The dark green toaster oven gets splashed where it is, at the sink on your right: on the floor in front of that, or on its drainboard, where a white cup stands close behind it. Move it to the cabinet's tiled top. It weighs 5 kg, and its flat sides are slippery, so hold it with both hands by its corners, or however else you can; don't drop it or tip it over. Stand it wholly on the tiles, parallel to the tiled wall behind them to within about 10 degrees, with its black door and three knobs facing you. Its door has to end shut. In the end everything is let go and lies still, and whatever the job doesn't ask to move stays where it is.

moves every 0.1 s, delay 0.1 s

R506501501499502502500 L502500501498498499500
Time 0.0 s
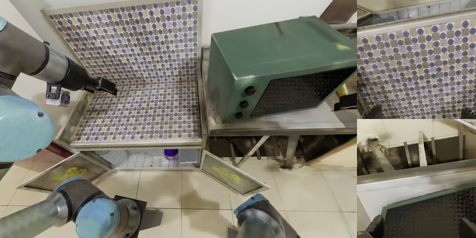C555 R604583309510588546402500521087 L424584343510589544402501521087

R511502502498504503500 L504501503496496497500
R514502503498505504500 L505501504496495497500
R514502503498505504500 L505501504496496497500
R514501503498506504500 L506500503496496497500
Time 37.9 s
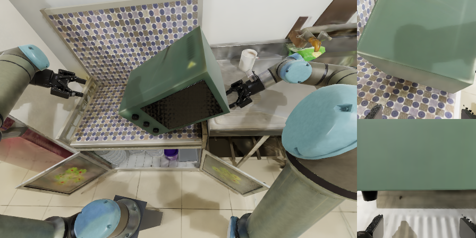C555 R544643374420560495497505600087 L382602370571568518527498404087

R496502500 L488492491499496503500
R496501500 L489492490499496503500
R497501500 L490493492499496502500
R498500500 L490493492500496502500
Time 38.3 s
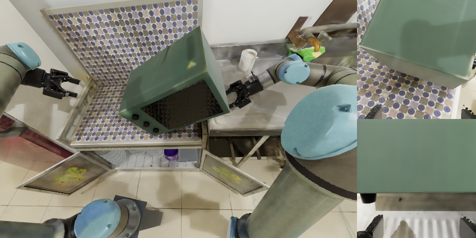C555 R542643373420560495497505600087 L379599367568570521532498405087

R497500500 L489494491499496502500
R497500500 L488493489499496503500
R497500500 L488494489499496503500
R497499500 L489492490499496503500
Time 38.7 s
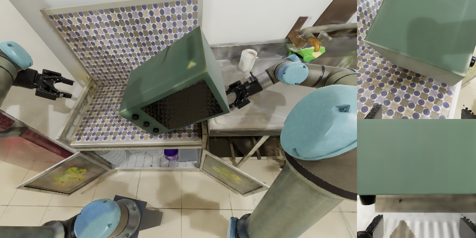C555 R541644373420560494497506600087 L375597364565572524536498407087

R497499500 L488492490499496503500
R497499500 L490494491499496502500
R498498500 L490494492500496502500
R498498500 L491495492500496502500
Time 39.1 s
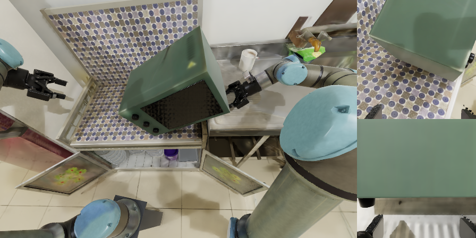C555 R540644373420560494497506600087 L371594360561574527541499409087

L491495492499497502500
L492495492499497502500
R499499500 L492495494499497502500
L492496494500497502500
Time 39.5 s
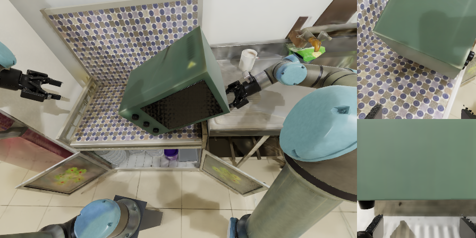C555 R540644373420560495497506600087 L368592357559576529545499411087

L493497495
R499500500 L494497495500498501500
L495497495
L495497495499498502500
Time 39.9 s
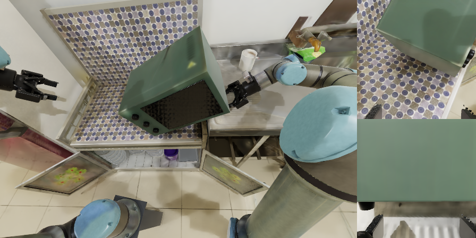C555 R540644373420560495497505600087 L366591356557576530547499412087

L495498496
R499500500 L496498497
L496498497500499501500
L497499498
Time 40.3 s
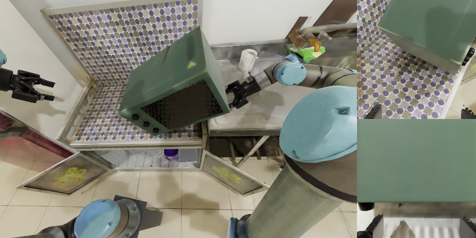C555 R539644373420560495497505600087 L365590355556577530548500412087

L497499498
L498500498499499500500
R500500499 L497499498
R499500499 L497499498500498501500
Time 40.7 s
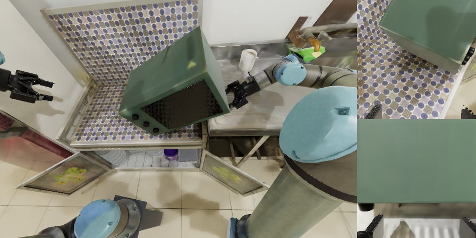C555 R539644373420560495497505600087 L365590354555578530549499413087

L497499498
L497500498
L497499498
L497499498
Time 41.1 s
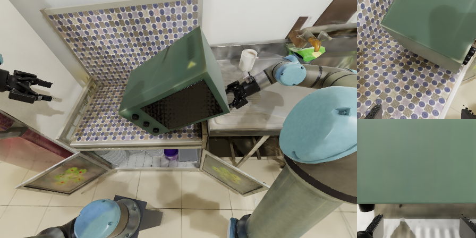C555 R539644373420560495497505600087 L364589353554578531550500413087

L498499498499499501500
L497500498
L497499498
L497499498
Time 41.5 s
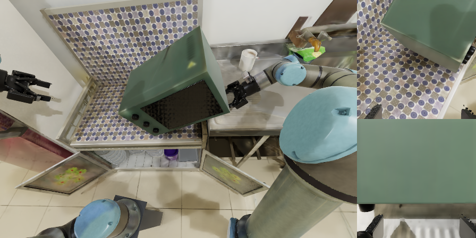C555 R539644373420560495497505600087 L363589353554578531551500414087

L498499498
hold
hold
hold
